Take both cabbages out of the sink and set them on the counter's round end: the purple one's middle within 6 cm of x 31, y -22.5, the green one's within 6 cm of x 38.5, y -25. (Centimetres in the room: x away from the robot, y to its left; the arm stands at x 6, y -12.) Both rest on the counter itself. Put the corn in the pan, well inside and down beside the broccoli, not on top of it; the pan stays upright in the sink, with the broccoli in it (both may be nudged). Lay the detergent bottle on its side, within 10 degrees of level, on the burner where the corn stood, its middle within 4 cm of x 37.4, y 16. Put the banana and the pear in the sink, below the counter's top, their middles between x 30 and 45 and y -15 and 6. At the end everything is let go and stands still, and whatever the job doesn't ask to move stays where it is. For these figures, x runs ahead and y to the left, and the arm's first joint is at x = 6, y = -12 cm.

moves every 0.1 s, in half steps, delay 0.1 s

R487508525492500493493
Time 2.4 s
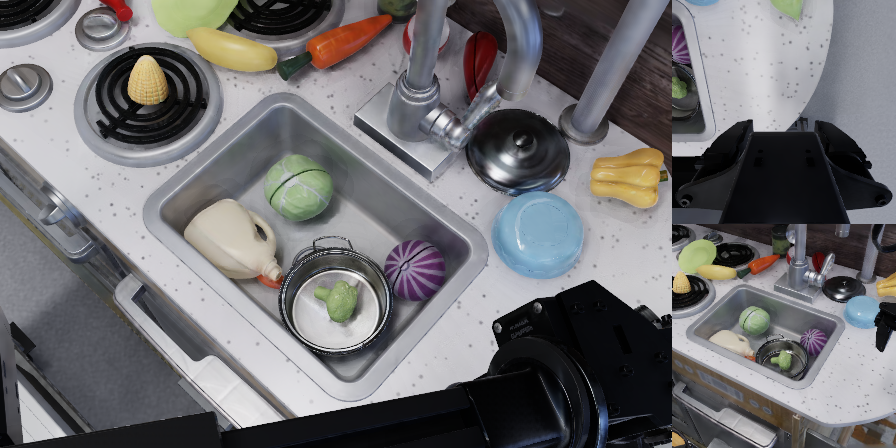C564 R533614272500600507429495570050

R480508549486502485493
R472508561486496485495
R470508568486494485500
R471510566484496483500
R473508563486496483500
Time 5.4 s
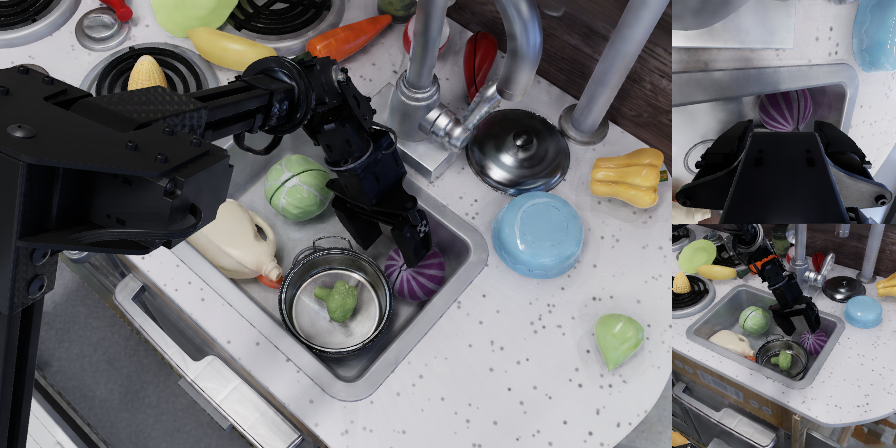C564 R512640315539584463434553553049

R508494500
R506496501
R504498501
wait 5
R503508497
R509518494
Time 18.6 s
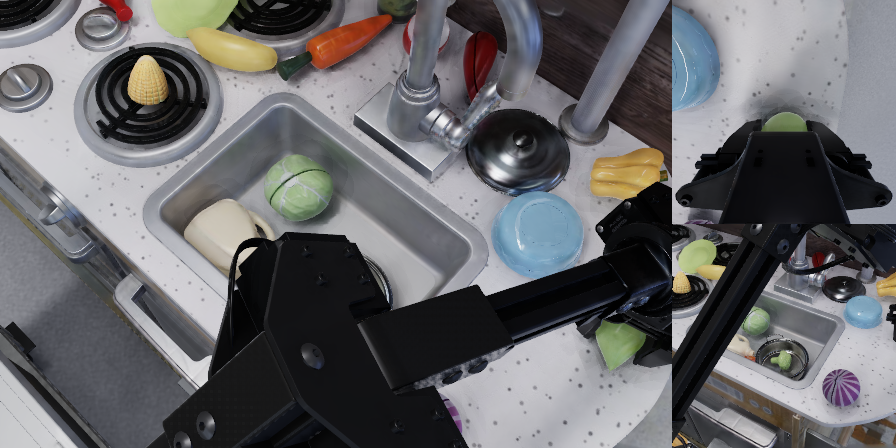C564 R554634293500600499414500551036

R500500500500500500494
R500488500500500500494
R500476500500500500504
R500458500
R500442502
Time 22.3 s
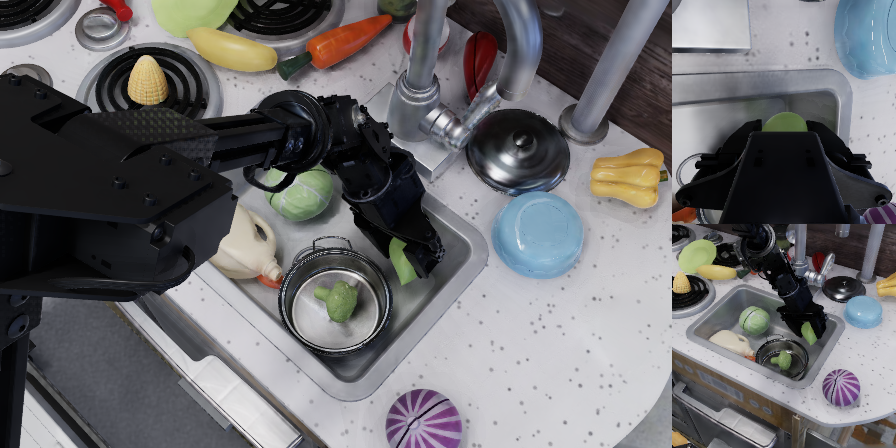C564 R515642314540590481434542562036

R498520498
R498518498
R498518498
R498518498
R498520500
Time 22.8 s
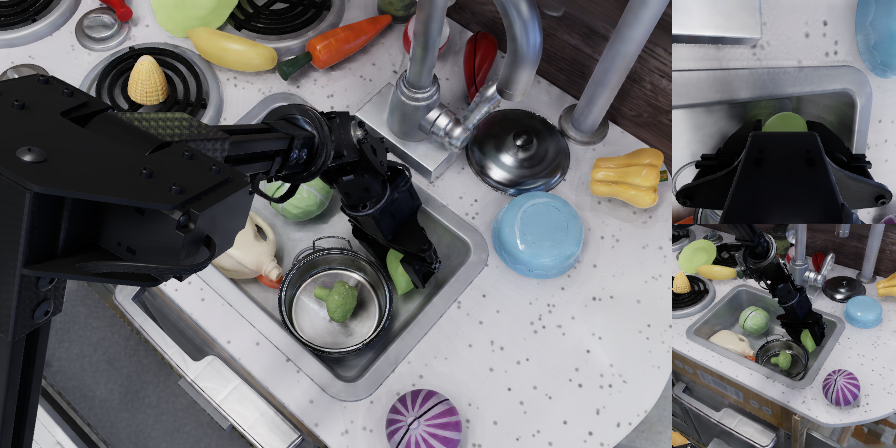C564 R515646313539590481434542562036

R498516500
R496510499498498500514
R496506499500498500507
R497506497
R498506498
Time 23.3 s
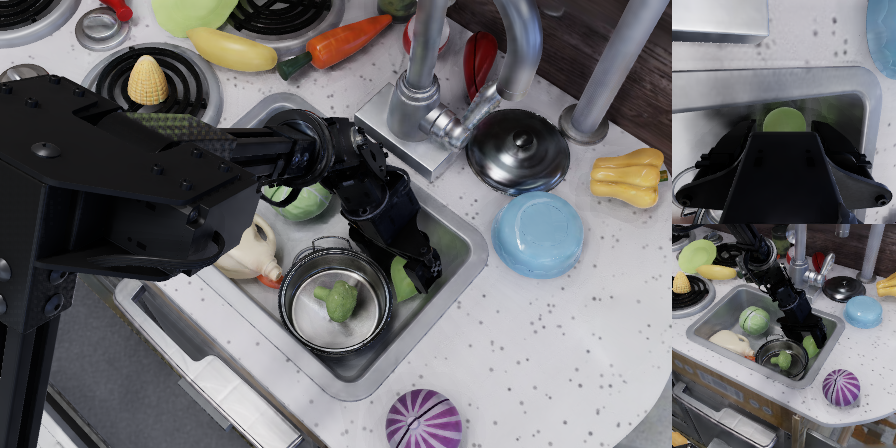C564 R515648313540590481434542562044

R498504500
R498504498
hold
hold
hold
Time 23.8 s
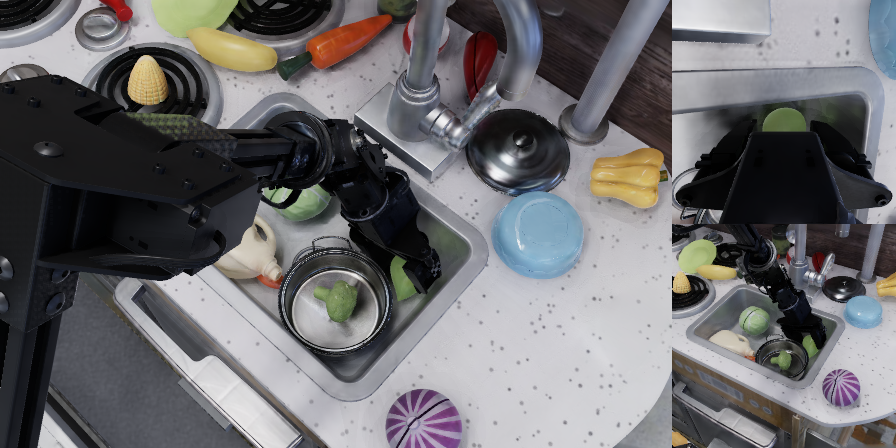C564 R515649313540590482434542562043

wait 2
R494472501
R489446505
R489420505501500504508
R490402508504500507508
R488390513508500510505
R485386516511500514500
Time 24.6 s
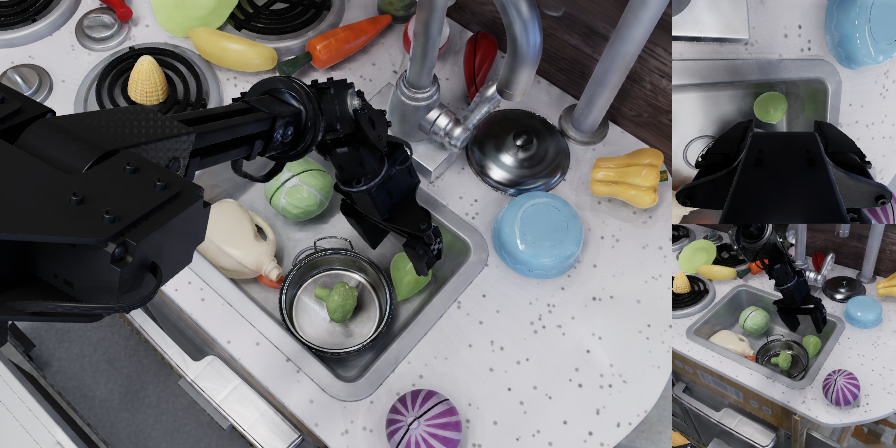C564 R513634313536591481432540562049

R468418530511500514500
R452452543510500510500
R442470545508498510500
R435484547506498511500
R435490549506498509500
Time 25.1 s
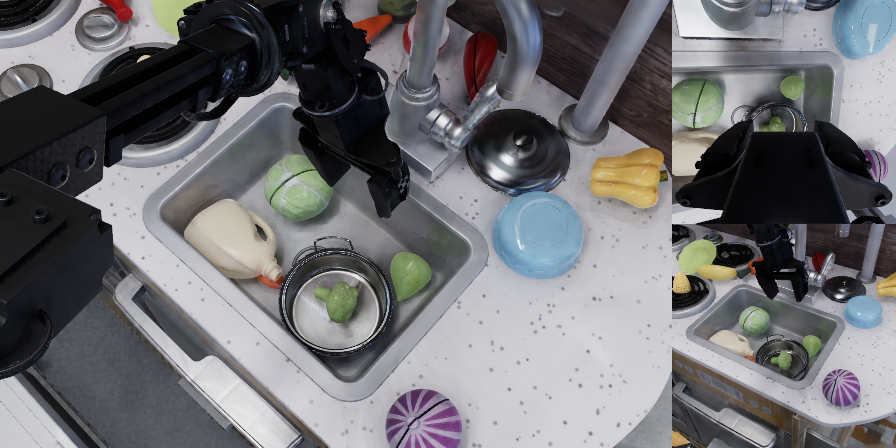C564 R503620320525596486429528564049

R433494549506498509500
R456494532504498507500
R455496530504498507500
R445496539504500509500
R436494545505500511500
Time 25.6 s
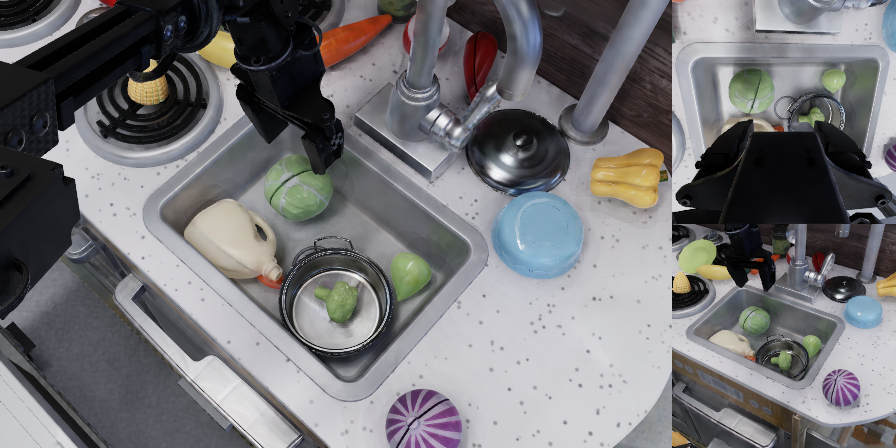C564 R491619328519598490427521565049

R454496533504496507500
R453496531504496507500
R445494537504500509500
R438492544505502511500
R452494531504498507500
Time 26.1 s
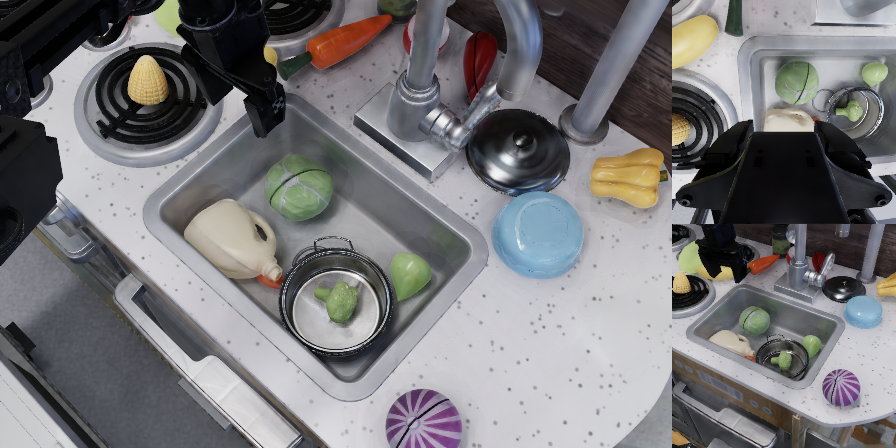C564 R479618337512599493426513566049

R453494531504496507500
R446494536504500509500
R445494539504500509500
R451496529504498507500
R460502525503498505500
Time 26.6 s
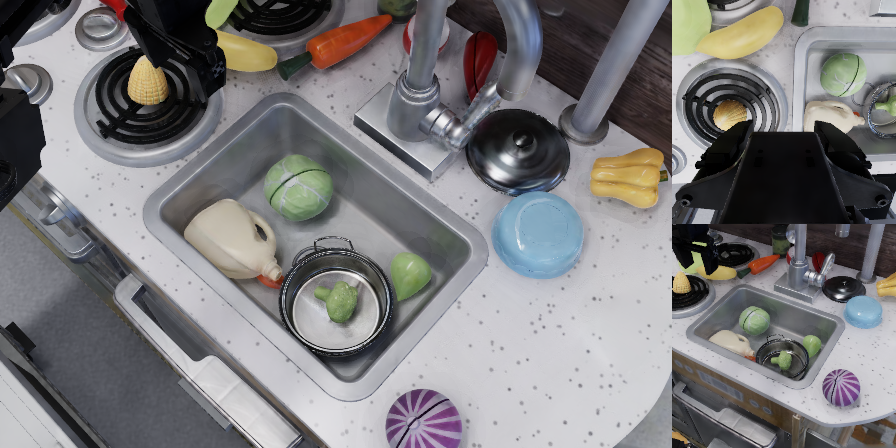C564 R467618345506600497425507566049

R468506521
R471510519501500506500
R472508514501498506500
R480504513
R482504512503500503500
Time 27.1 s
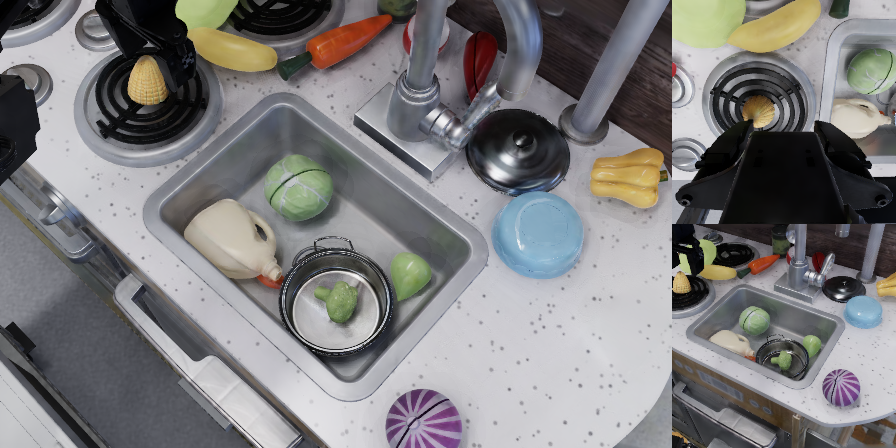C564 R461620349503600498425504566049

R482502512
R482502510
R482502512501500504500
R484502510
R491500506
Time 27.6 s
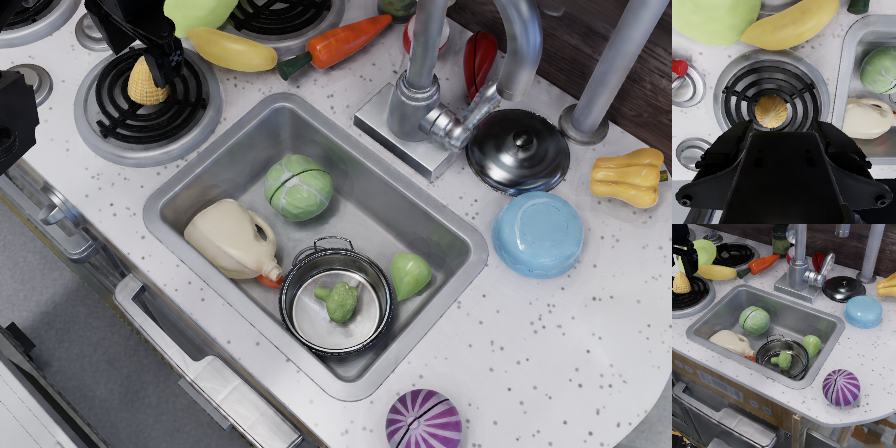C564 R458621350502600498425503566049

R495498505
R495496505
R495496505
R495496503
R497496503
